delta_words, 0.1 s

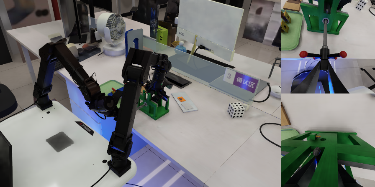R 64 685 971, -14 98 13, 65 19 -73, 36. L -82 689 841, 62 67 40, 66 -17 -73, 18. Camera 754, 0 55 83, 100 0 0

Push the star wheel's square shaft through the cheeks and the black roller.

R right 0 close 36 L right 10 down 2 away 8 tipaway 0 close 18
